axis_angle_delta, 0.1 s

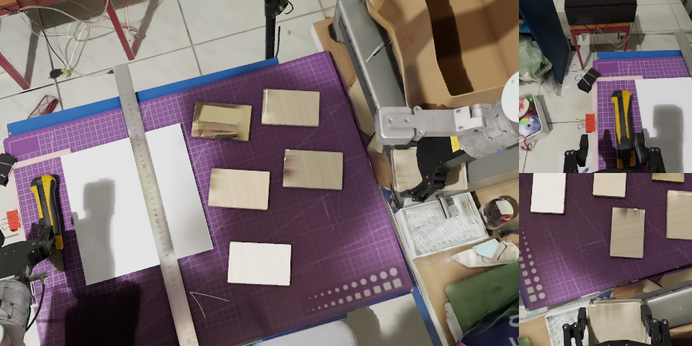R 376 -282 127, 8 40 -91, 98 -20 0, 69. L 424 308 89, 77 3 -64, 4 -100 -1, 58. Camera 164 -1 961, 29 -7 -95, -24 -97 0

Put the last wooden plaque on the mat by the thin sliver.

right position: 0.0 0.0 0.0; rotation: -0.05 -0.08 -1.00 0.5; gripper: 5.3
left position: 0.0 0.0 0.0; gripper: 5.9
